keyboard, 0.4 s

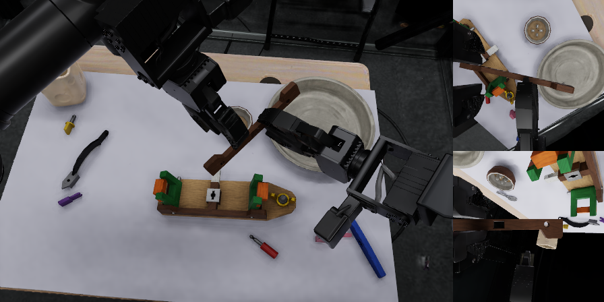R 72 557 302, -75 33 58, -37 -93 4, 17. L -4 521 265, 33 94 -13, 70 -33 -63, 30. Camera 759, 0 91 41, 100 0 0

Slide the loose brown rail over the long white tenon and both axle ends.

R> r4 s3 i6 e3 l3 x17 L> a1 f1 k3 q8 j1
